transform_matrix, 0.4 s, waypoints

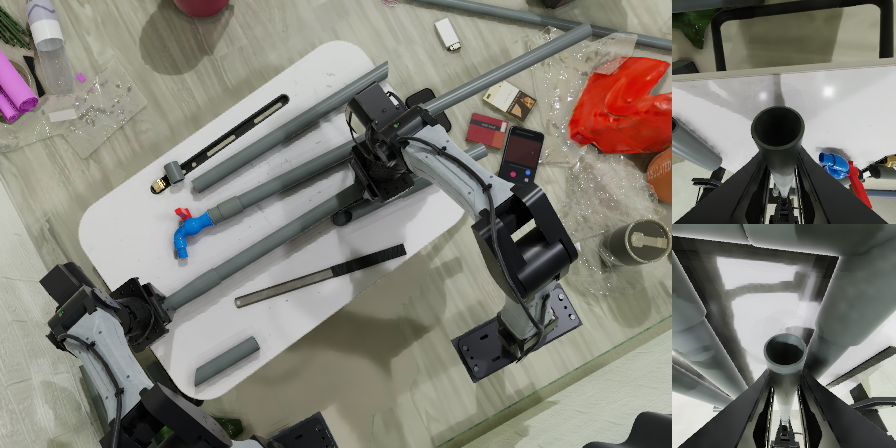R 338 -117 33, -2 34 -94, -100 -7 -1, 26. L 309 273 35, -1 -34 -94, 100 8 -4, 26. Camera 151 42 1285, 12 -7 -99, -46 -89 0
right matrix: 0.068 -0.998 -0.017 0.338 -0.937 -0.070 0.342 -0.117 -0.343 -0.007 -0.939 0.033; gripper: 0.026
left matrix: -0.088 0.996 -0.013 0.309 0.936 0.078 -0.345 0.273 -0.342 -0.042 -0.939 0.035; gripper: 0.026

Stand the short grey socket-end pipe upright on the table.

right matrix: 0.046 -0.998 0.031 0.346 -0.948 -0.033 0.317 -0.137 -0.315 -0.044 -0.948 0.036; gripper: 0.000
left matrix: -0.106 0.994 0.033 0.313 0.965 0.111 -0.239 0.308 -0.241 0.007 -0.971 0.051; gripper: 0.000
